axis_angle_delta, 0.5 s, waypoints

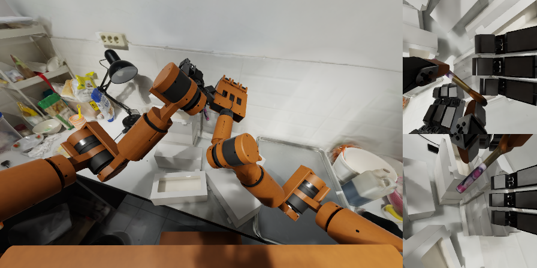R 597 -22 371, 19 53 -83, -51 78 38, 56, tips -133 -50 134, -157 -113 131, -133 -141 129, -111 -168 117. L 656 13 408, 9 -77 -63, 31 62 -72, 12, tips -135 67 122, -119 92 118, -83 105 113, -60 128 102. Base. Head 0 45. Camera 89 2 708, 72 -1 -70, 0 -100 0

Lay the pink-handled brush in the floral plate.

right position: -4.2 -4.6 5.4; rotation: 0.41 -0.84 0.35 0.3; gripper: 5.5; thumb: 0.0 0.0 0.0; index: 0.0 0.0 0.0
left position: 0.0 0.0 0.0; gripper: 1.0; thumb: 0.0 0.0 0.0; index: 0.0 0.0 0.0; middle: 0.0 0.0 0.0; ring: 0.0 0.0 0.0
base: 0.0 0.0 0.0
head: 0.0 -0.1
